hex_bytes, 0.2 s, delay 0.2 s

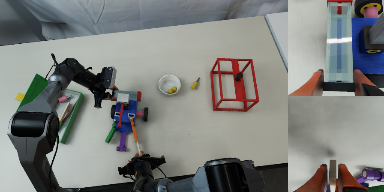R -45 841 107, -14 82 55, -97 0 -24, 6. L -148 793 343, 56 82 -6, -11 0 -99, 31. Camera 867, -3 92 39, 100 4 0

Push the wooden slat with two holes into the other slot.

8397FF7D9800800800FFF800800800800800800FFF
